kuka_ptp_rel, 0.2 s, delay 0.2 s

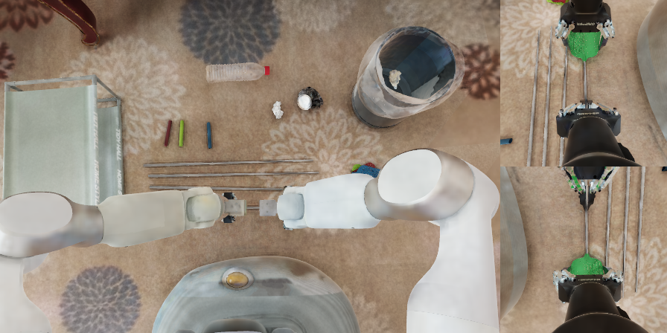R joints 16 75 -121 84 72 -26 4, 313 -169 25, 0 -5 -100, 100 -5 1, 90. L joints -2 -70 94 -77 -52 22 7, 320 -9 21, -1 -30 -96, -100 3 0, 5. Camera 309 -32 1063, 14 -2 -99, -4 -100 1

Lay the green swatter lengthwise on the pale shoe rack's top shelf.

R: PTP_REL {A1 -0.26, A2 0.07, A3 0.30, A4 0.11, A5 0.35, A6 -0.16, A7 0.83}
R: GRIP(50.3)
L: PTP_REL {A1 -0.07, A2 0.19, A3 -0.09, A4 -0.11, A5 0.03, A6 -0.20, A7 0.23}
L: GRIP(0.0)
